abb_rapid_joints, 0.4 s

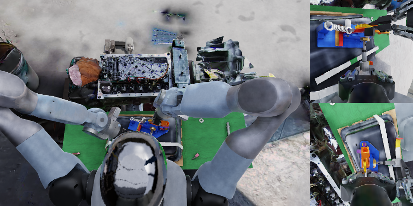R joints -99 -72 64 125 -65 26 5, 326 -22 661, 7 25 -96, -97 26 0, 8. L joints 113 51 -50 -133 -153 14 8, 203 2 632, -17 -69 -71, -17 -69 71, 30. Camera -28 -38 1726, 38 1 -92, 6 -100 1
T_ROB_R: MoveAbsJ [-99.2,-71.6,64.3,125.4,-64.9,25.9,4.9], vmax, fine, tool0;
T_ROB_R: g_MoveTo 8.0;
T_ROB_L: MoveAbsJ [112.9,51.3,-50.2,-133.4,-152.9,13.6,7.7], vmax, fine, tool0;
T_ROB_L: g_MoveTo 29.8;

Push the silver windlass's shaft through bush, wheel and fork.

T_ROB_R: MoveAbsJ [-99.3,-70.8,63.5,126.0,-65.8,25.5,5.0], vmax, fine, tool0;
T_ROB_R: g_MoveTo 0.0;
T_ROB_L: g_MoveTo 0.0;
